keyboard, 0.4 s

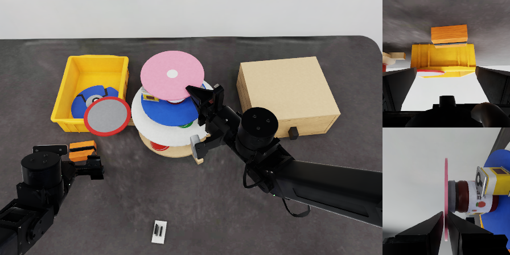R -3 503 392, -65 0 76, 0 100 0, 4. L -285 649 309, -6 58 82, -100 -3 -5, 85. Camera 734, -1 86 51, 100 1 0

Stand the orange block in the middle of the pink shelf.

R> r1 x4 L> a2 f20 w9 i2 q3 l1
